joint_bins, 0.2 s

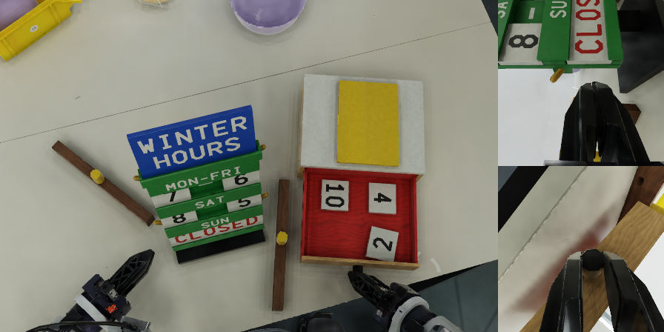R joints 22 -93 56 -42 -67 42 -18, 157 -180 31, 73 41 -55, 22 62 75, 15. L joints 1 52 -5 -2 42 -48 5, 254 116 82, 56 -82 -12, -18 2 -98, 0. Camera 77 9 939, 30 -8 -95, -24 -97 0

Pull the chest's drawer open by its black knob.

129 129 129 125 123 132 133 117 126 137 130 123 111 129 117 64
